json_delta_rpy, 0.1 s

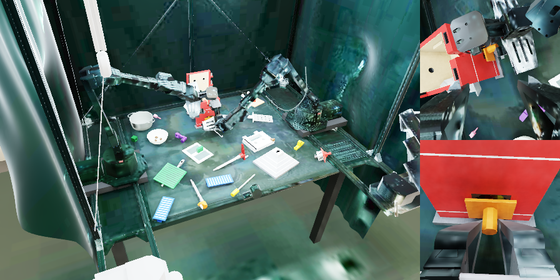R 166 -12 32, 86 2 -50, 3 -100 2, 15. L 90 76 193, 40 -54 -74, -78 22 -59, 55. Camera -1021 484 936, 73 -30 -62, -38 -93 0

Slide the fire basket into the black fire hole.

{"right": {"position": {"x": -0.4, "y": 1.1, "z": -0.2}, "grip": 0.85}}
